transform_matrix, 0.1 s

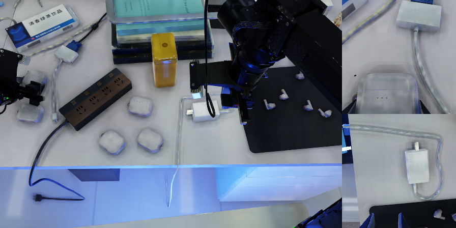R 294 -162 162, 0 14 -99, 100 -9 -1, 23. L 471 310 16, 66 -30 -69, -41 -91 1, 59. Camera 21 -2 688, 43 -7 -90, -11 -99 3
right matrix: 0.092 0.996 -0.001 0.294 0.986 -0.091 0.141 -0.162 0.141 -0.014 -0.990 0.162; gripper: 0.023
left matrix: 0.630 -0.412 0.659 0.471 -0.280 -0.911 -0.302 0.310 0.725 0.005 -0.689 0.016; gripper: 0.059

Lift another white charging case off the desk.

right matrix: 0.092 0.996 -0.001 0.294 0.986 -0.091 0.142 -0.162 0.141 -0.014 -0.990 0.162; gripper: 0.022
left matrix: 0.630 -0.414 0.657 0.471 -0.281 -0.910 -0.304 0.308 0.724 0.007 -0.690 0.017; gripper: 0.019
